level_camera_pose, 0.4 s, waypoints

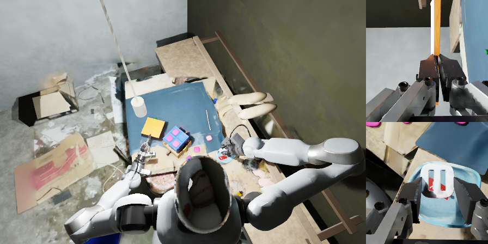R 229 1192 477, -31 90 30, 68 -1 73, 36. L -226 1184 578, 29 -5 96, 2 100 5, 6. Camera 1342, -1 87 50, 100 2 0
R557798369469590530568499573036 L443796395529495596502600505006

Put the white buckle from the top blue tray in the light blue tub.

R564802367470591529569500573000 L443796395529495596502600504000
